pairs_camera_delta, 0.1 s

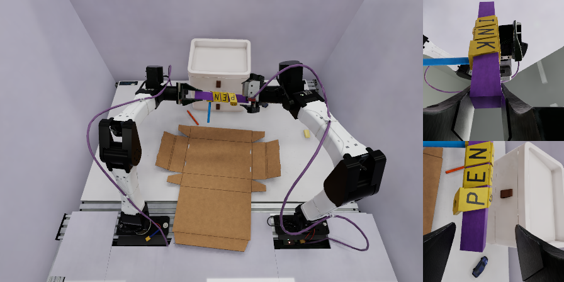R 117 -175 761, -85 -13 51, 4 -98 -20, 75. L -44 -175 775, 100 3 6, 5 -96 -29, 30. Camera 853, -2 -51 -86

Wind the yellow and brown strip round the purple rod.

R: position x=+3 y=+3 z=+9 rotation rx=+1.6 ry=+2.2 rz=+0.0 grip=+1 | L: position x=-6 y=-1 z=-5 rotation rx=-3.7 ry=+0.8 rz=-0.5 grip=-30
